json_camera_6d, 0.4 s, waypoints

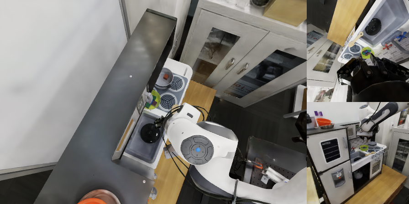R 62 69 665, -10 -11 99, -98 20 -7, 36. Camera 841, 0 -30 -95
{"arm": {"position": [0.062, 0.069, 0.665], "rotation": [0.193, 0.973, 0.126, -0.976, 0.203, -0.073], "gripper": 0.036}}

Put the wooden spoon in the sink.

{"arm": {"position": [0.083, 0.082, 0.748], "rotation": [-0.249, 0.966, 0.075, -0.964, -0.255, 0.077], "gripper": 0.036}}
